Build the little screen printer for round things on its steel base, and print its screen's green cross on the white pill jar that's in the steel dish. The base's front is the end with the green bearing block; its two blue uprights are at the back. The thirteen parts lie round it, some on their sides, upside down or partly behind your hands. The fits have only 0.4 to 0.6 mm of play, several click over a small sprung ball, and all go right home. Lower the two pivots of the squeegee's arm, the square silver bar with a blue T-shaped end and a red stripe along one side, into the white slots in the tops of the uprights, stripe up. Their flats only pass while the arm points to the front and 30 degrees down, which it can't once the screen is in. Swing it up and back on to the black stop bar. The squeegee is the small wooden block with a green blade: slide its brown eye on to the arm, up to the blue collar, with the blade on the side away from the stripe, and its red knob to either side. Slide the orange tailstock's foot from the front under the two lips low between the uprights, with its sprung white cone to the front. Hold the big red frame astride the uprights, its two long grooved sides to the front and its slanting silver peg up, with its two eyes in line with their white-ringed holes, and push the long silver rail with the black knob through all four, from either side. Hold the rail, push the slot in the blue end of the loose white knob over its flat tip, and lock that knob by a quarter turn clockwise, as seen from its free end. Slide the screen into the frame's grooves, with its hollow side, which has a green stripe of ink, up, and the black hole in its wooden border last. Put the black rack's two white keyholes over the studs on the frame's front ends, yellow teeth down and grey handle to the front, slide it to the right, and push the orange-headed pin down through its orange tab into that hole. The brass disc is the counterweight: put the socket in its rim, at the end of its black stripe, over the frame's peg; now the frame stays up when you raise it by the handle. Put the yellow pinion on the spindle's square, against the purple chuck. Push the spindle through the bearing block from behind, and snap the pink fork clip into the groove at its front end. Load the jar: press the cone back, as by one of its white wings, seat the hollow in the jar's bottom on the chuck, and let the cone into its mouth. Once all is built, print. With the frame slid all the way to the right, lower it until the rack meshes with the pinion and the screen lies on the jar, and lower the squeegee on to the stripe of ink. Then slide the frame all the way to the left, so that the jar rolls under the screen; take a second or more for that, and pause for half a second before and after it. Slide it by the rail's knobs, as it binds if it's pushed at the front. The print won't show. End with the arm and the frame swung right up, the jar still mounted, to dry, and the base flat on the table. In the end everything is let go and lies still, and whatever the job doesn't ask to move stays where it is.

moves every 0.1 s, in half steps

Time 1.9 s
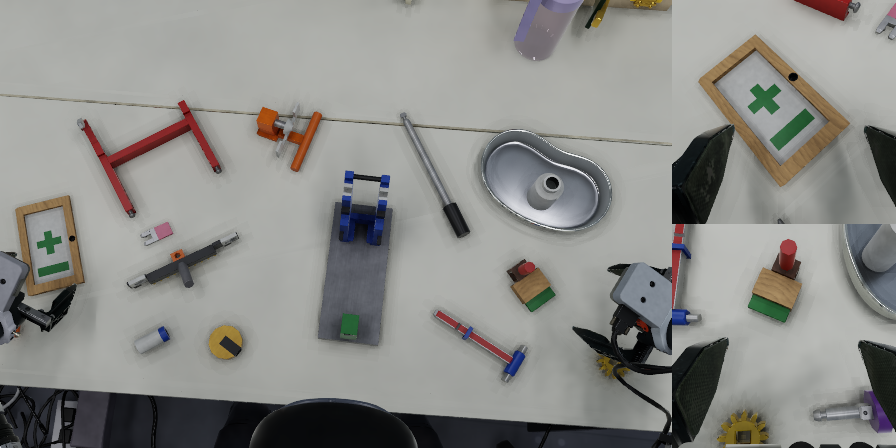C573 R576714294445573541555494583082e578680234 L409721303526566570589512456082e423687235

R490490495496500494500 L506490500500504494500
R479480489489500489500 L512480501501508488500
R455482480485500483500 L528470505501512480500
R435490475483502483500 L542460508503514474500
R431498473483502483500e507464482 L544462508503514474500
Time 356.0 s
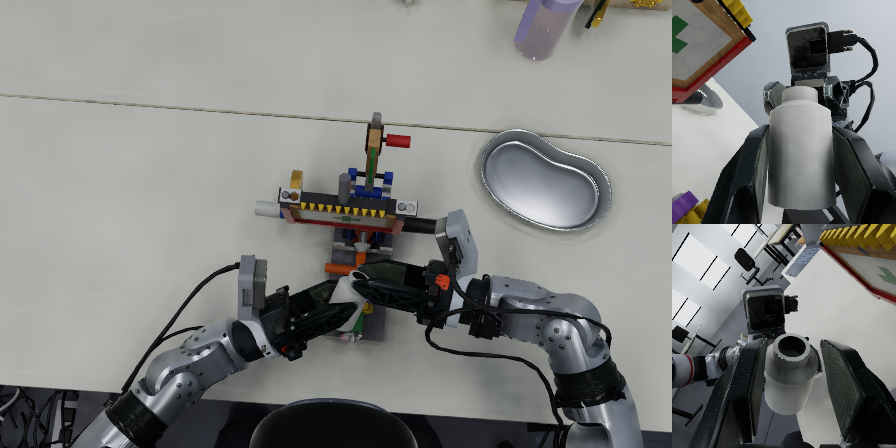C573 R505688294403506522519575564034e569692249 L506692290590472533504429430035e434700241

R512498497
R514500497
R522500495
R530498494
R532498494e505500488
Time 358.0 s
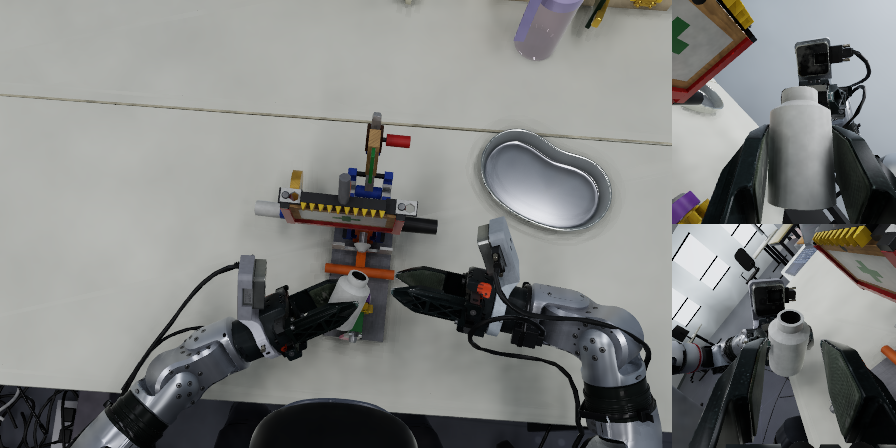C573 R515687292403506523520574564034e572691245 L505692290590472533504429430035e434700241

hold
hold
L500492502496496506490
L502486504493492510490
L504486508485486517490
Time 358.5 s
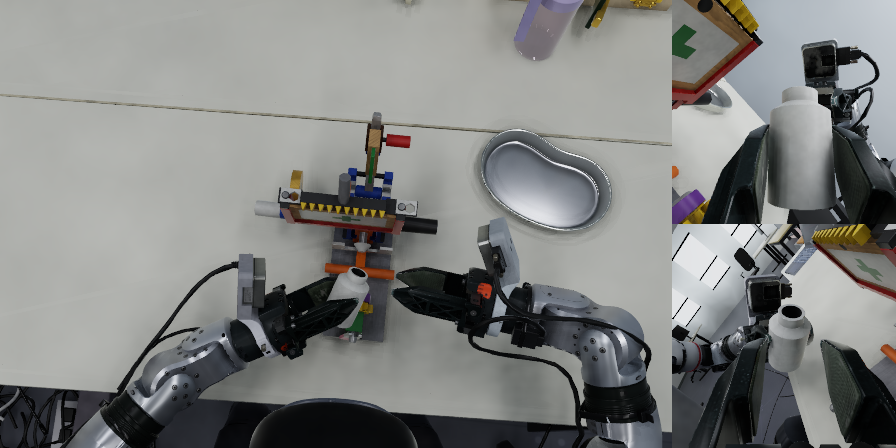C573 R515687292403507523520575564034e572691245 L505691291590479538512428432035e433699241

L507492514481482523490
L507506520477480527490
L509514522477480527490
L509522524477478527490
L509528524475478529490
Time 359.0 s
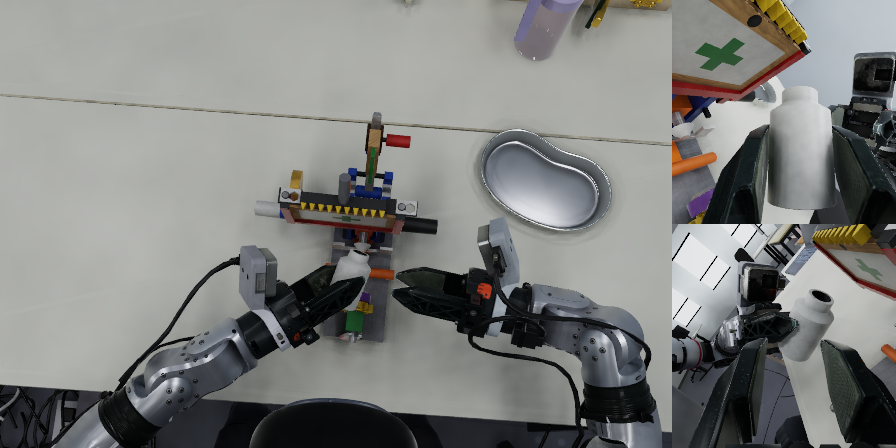C573 R515687292403506523520575564034e572691243 L506694297583505555539424448035e433698245

R512504491502506496500 L513534521475480529490
R525510485506512494500e502510462 L511538521475480529490
R531528472509522488500e500518430 L511540519475480529490
R530544468515530483500 L511542519475480529490
R519532477513522485500 L508530510483488519490
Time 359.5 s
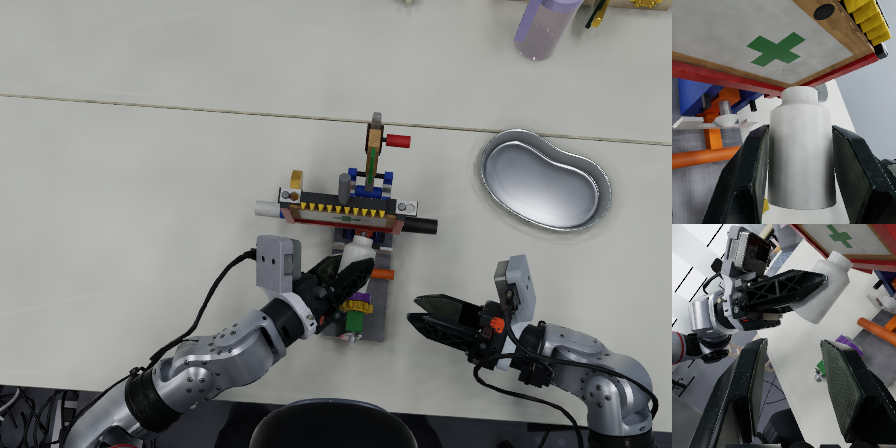C573 R520695287408512536533572561034e571694232 L508701303569531565562428469035e439701252

R510536496515522483492 L505534512483486521490
R504552502515526483492 L505538516481482525490
R499572514513534481486 L509542518477480527490e552516529
R489574527515532479490 L505548514475480529490e553516523
R487552523511520483495 L502536508485488523490
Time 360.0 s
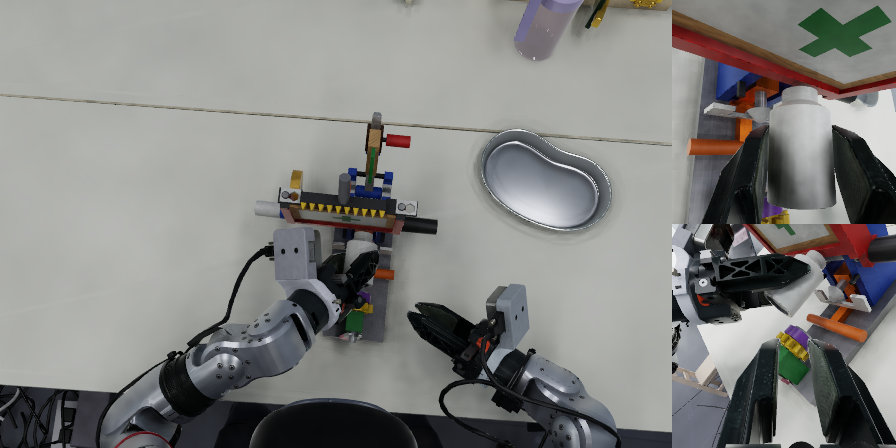C573 R521706289420517557554561557018e564700222 L508709306552553567577437490035e446703257

R482548531507518484491 L500518504495494512490
R478546539505518486491 L502506500
R474548543505518488495 L506498500
R481536525504512492500 L506498498
R483526523504508492491 L506498500
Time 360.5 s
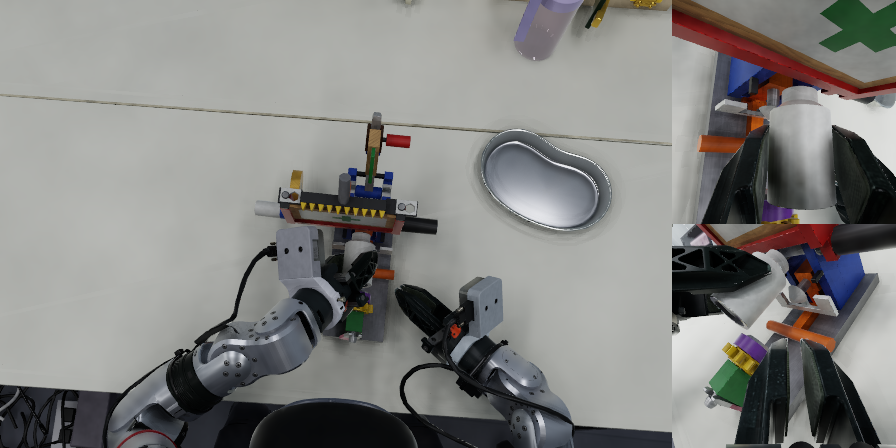C573 R519715297430521569567554551005e557705224 L508711306549556567580440492035e448704257

R483518525504508494491 L504498500
R481516527504506494500 L504498500
R481514521502506494500 L502498500
R483512517502504496500
R483508513502502498500 Le510508494
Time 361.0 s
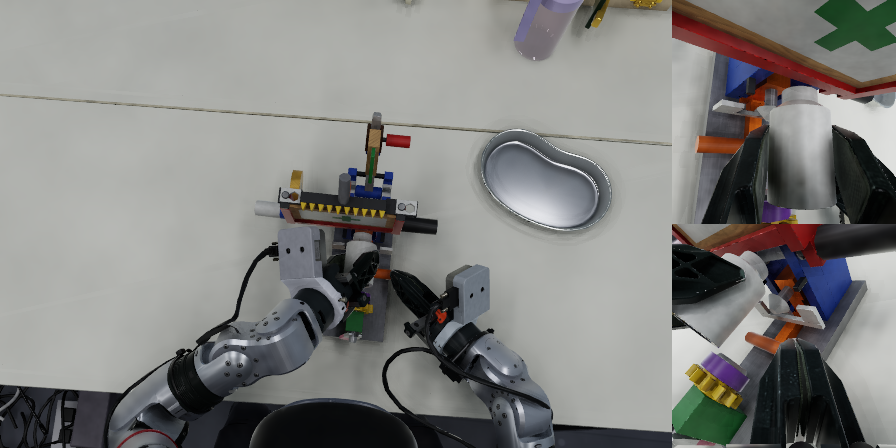C573 R517718303436523573572551547000e554707227 L508711306549556567580440491035e448704257

R485506513504502498500 Le512508493
R485506511504502498500
R485506511504502496500 L494502502
R484504509
R484500505
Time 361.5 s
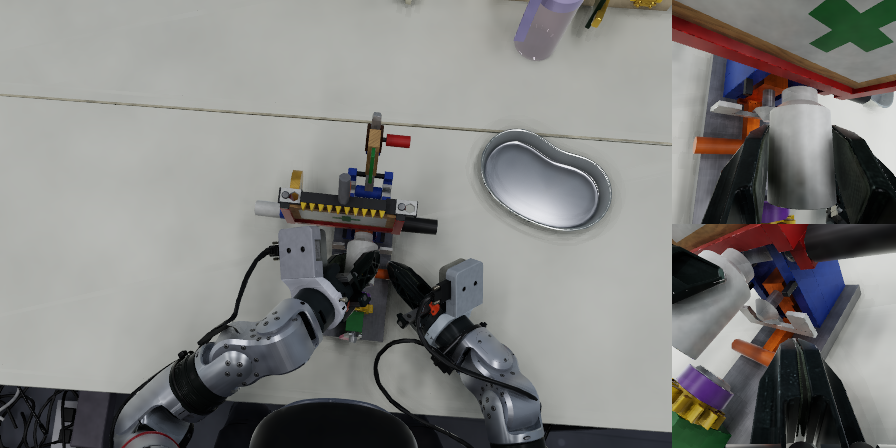C573 R516720306439523576575548546000e552708228 L508710306549555567580440491035e449704257

R486498499
R486496497
R488496497
R486496497
R490496499
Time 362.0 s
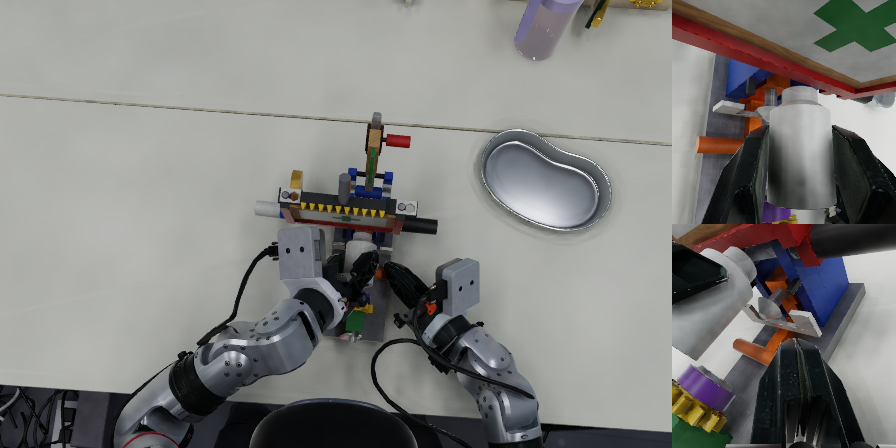C573 R515720306438523575574548546000e552708229 L508711306549556567580440492035e449705256

R494496498
R496496500
hold
hold
hold
R500500506 L502500502
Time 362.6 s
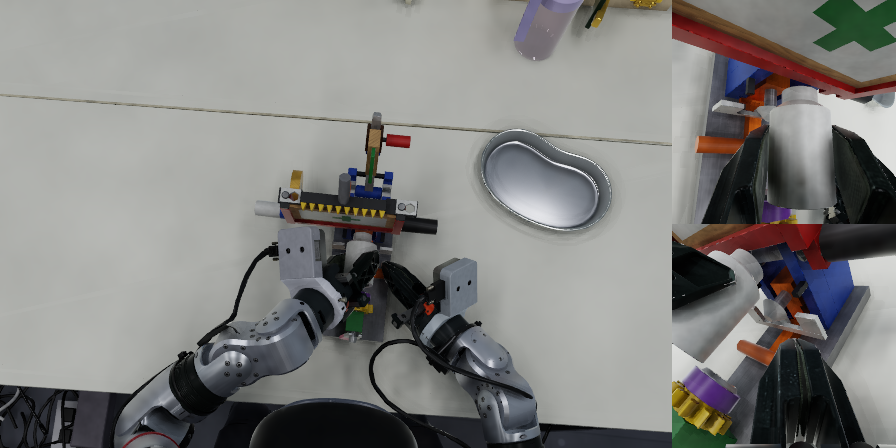C573 R514720306438523575574548547000e552708229 L508710306549555567580440492035e449705256

R501500512 L502502502
R503502516 L502504502
R503506514
R505506514
R505504514
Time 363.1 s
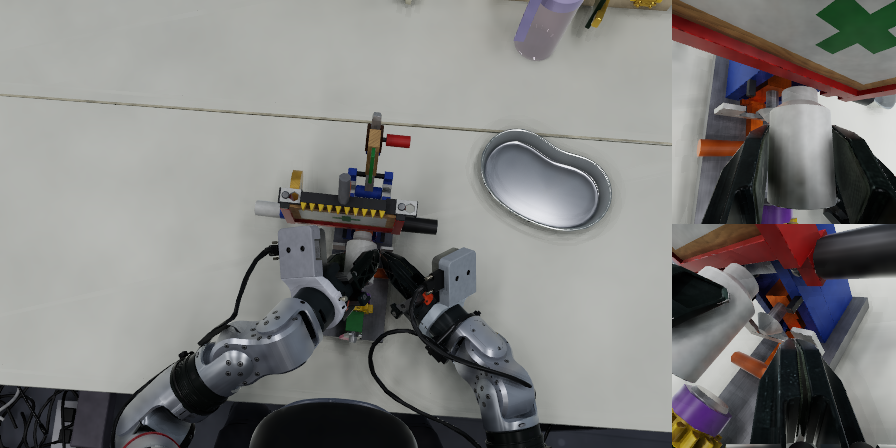C573 R514719309437522575574547548000e552708232 L508711307549555568580440492035e450705256

R507502516
R509502516
R509500516
R509500516 Le508506494
R509500512 Le508506494
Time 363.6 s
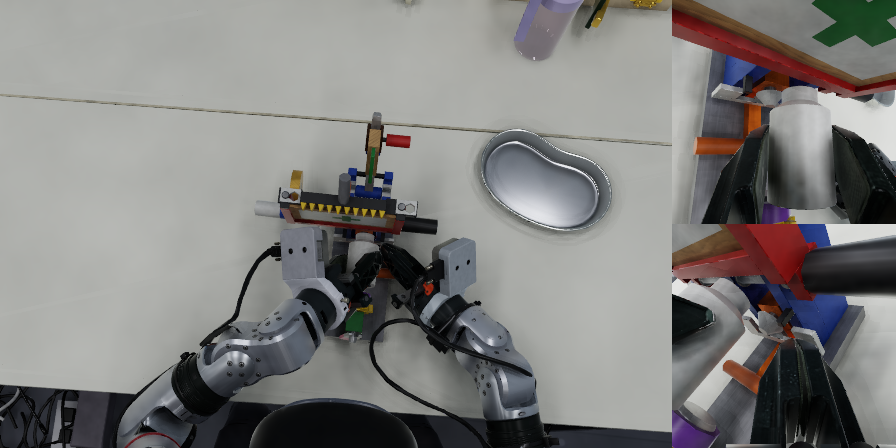C573 R514719312437523574574547548000e552708235 L509711306550555567579440491035e450705256

R508500508 L496498502
R508500504 L494498504
R506500504
R506500504
R504500504
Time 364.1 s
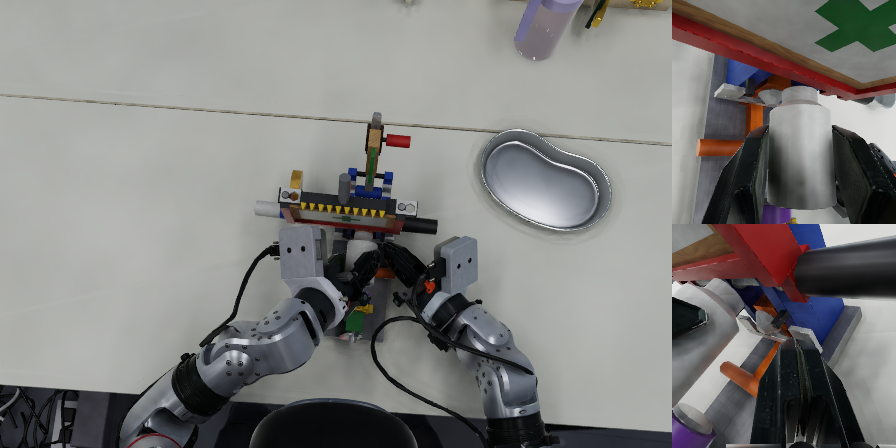C573 R515720312437523574574548547000e552708235 L508711307549555567580440492035e451705256

R504500502
R502498502
hold
L502508500502500500490
L502514500
L500516500
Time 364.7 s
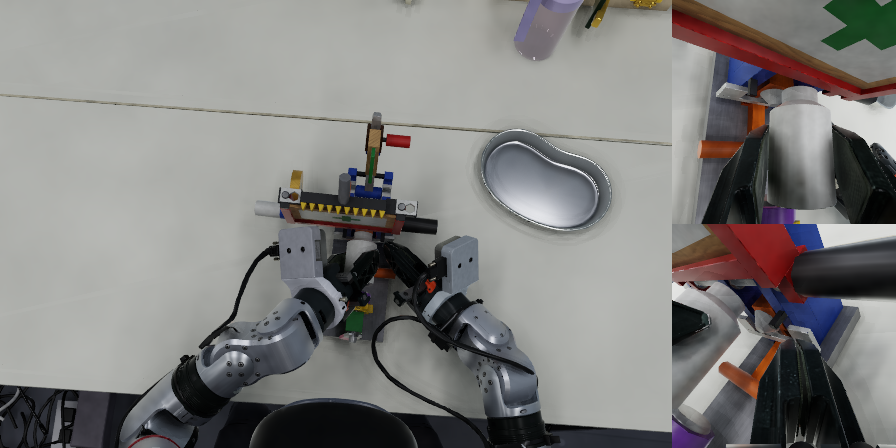C573 R515720312437523574574548547000e552708235 L508712307549555568580440491035e450706255

L502514500
L502510500
L500508498
L500510494
L499514490
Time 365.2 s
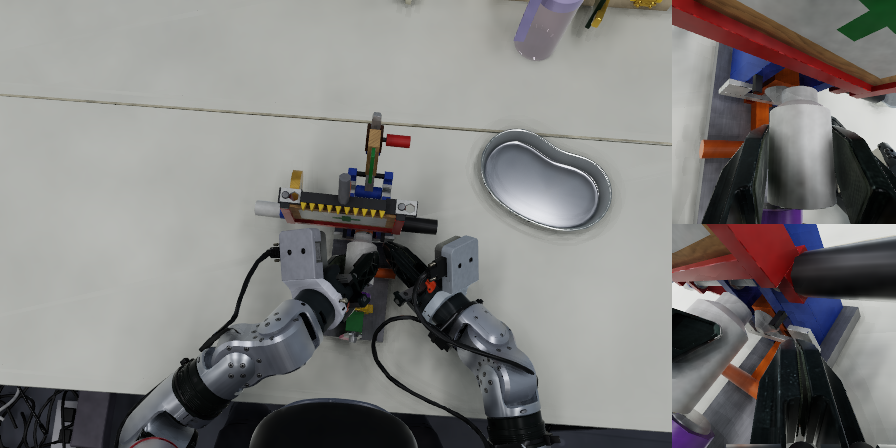C573 R515720312437523574574548547000e552708235 L508714307549555568580440491035e450706254

L502510492
L502504494
L502510496
L502518496
L502522498
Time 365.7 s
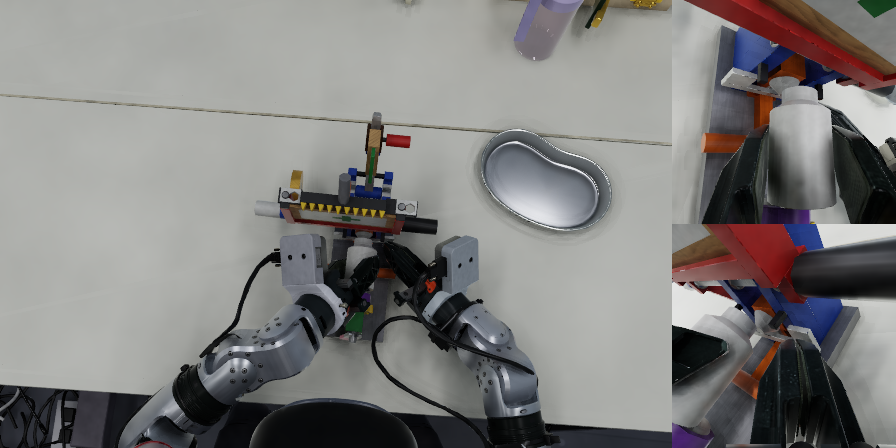C573 R515720312437523574574548547000e552708235 L509716306549555568579440491035e450707252

L500522498
L500518498
L500514498
L500512498
L500512498
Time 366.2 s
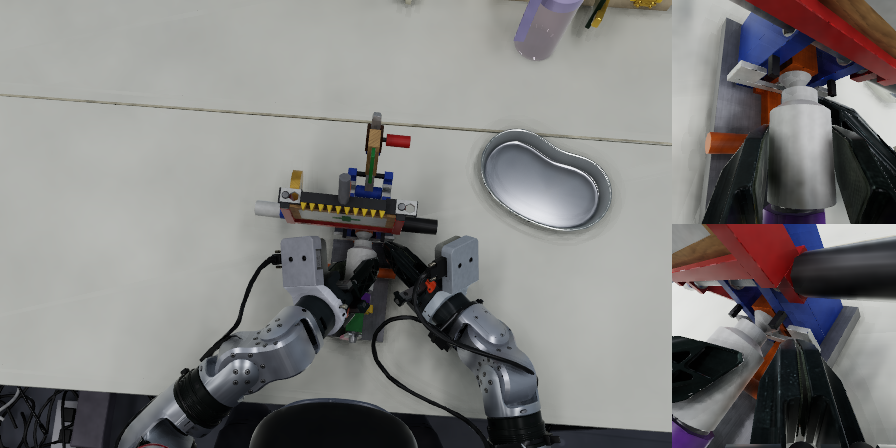C573 R515720312437523574574548547000e552708235 L509718306549555568579440491035e450707251

L500510498
L500506496
L501506490
L503506486
L503504488
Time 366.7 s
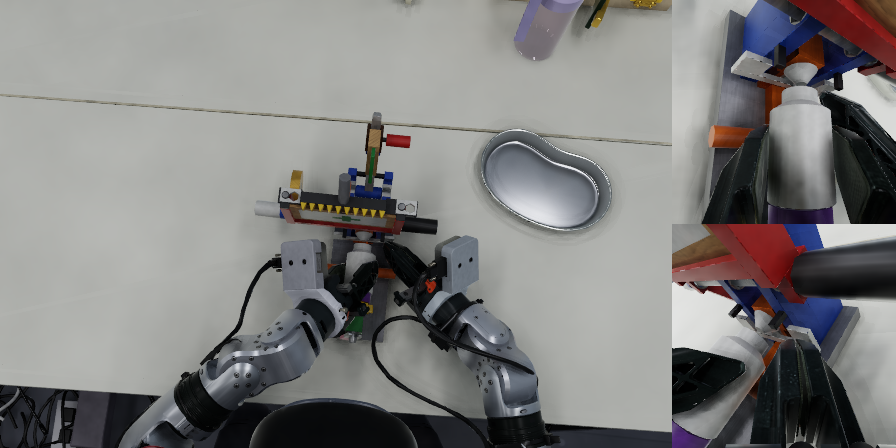C573 R515720312437523574574548547000e552708235 L508719305549555568580440491035e450707250

L502502492
L502502496
L502502496
L500502498
L500500498
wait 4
R500502496
R500504492
R497502488
R497504484
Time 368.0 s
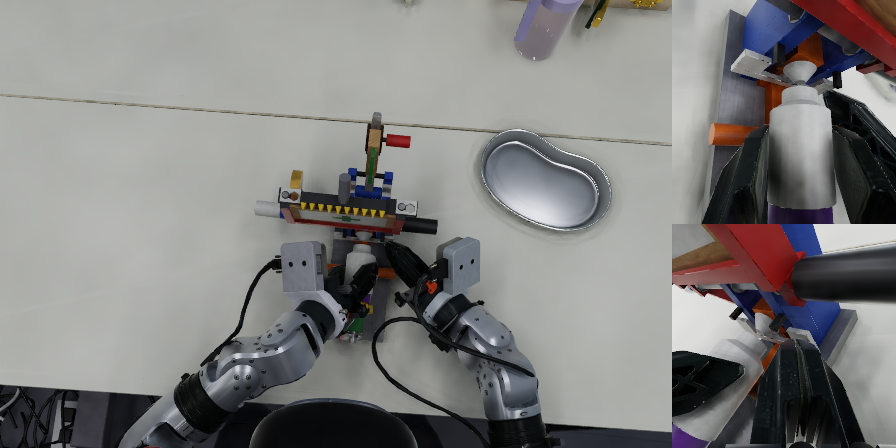C573 R515719312438522576575547547000e552708235 L508719305549555568580440491035e450707250

R495508482
R493510480
R493510480494496500500
R493510478494496500500
R491512476494496500500
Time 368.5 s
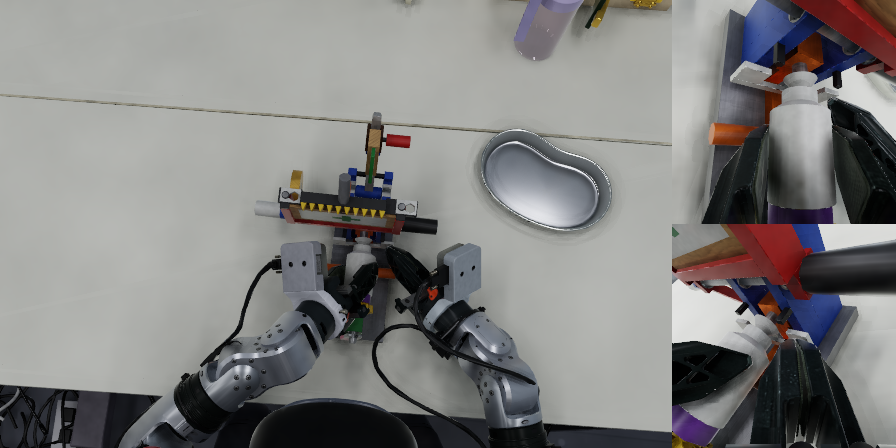C573 R516718310439522576575547547000e552708232 L508719305549555568580440491035e450707250

R491512472494496502500
R491512472494496502500
R489512475494496502500
R489512479494494502500
R489512483494494502500
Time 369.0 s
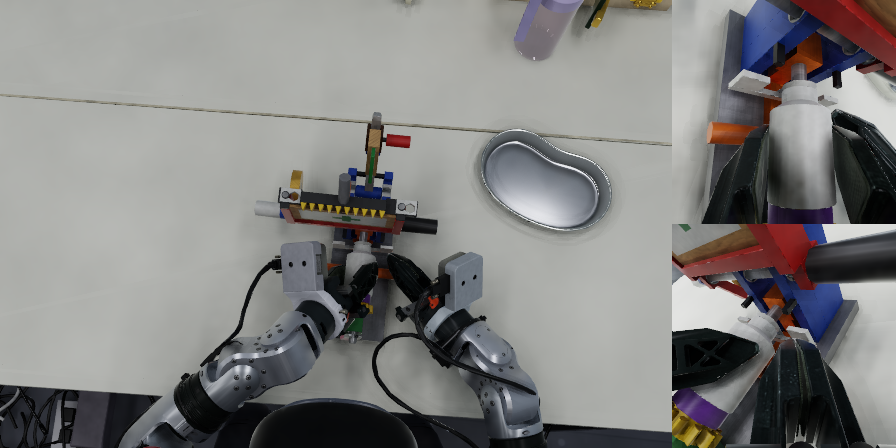C573 R516718308440522577576546546000e552708230 L508719305549555568580440491035e450707250

R487514485494494502500
R487514485494494502500
R487514483492494502500
R487516483492494502500
R489514487494494502500
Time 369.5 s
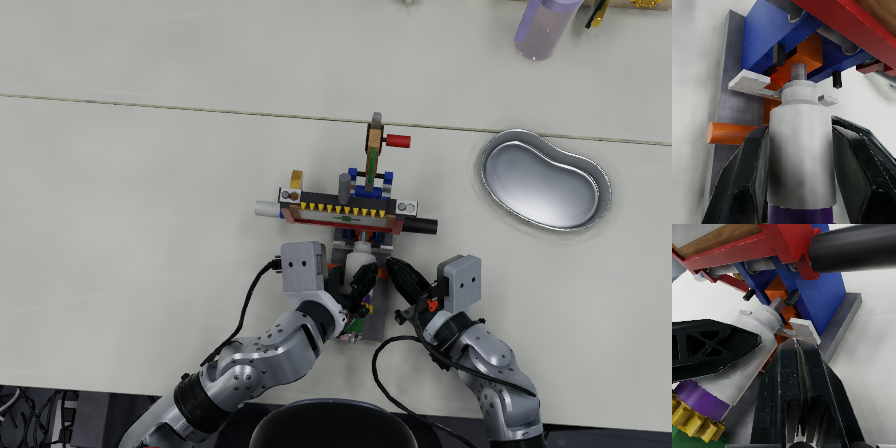C573 R515719307438522576575547547000e552708229 L508719305549555568580440491035e450707250

R492506492
R496506496
hold
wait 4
L500500500500500500514
L500500500500500500512
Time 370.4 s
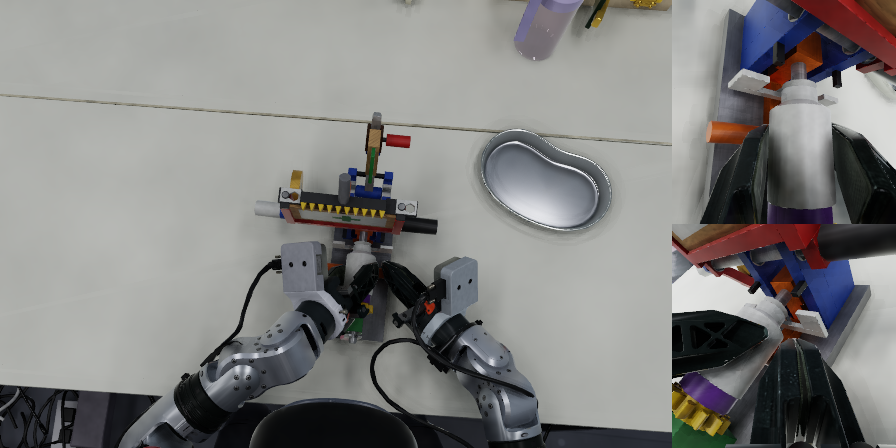C573 R514720306437523574574548547000e552708229 L509719305549555568579440490041e450707250

L498500500500498500510
L494502504
L494502504
L496502504
L494500500
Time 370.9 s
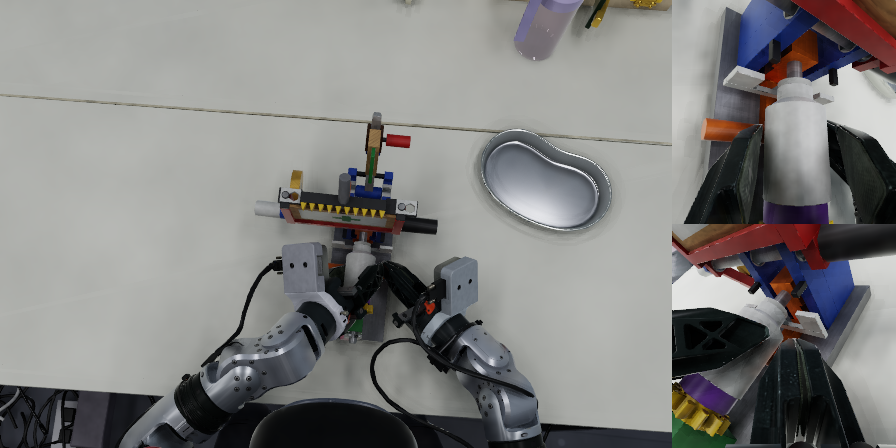C573 R514720306437523574574548547000e552708229 L509719304549554568579440491046e450707250

L492498496
R515490487 L494494494
R529482475 L494492492
R546466468504496504500 L485480481
R557454469508490508500 L476468469
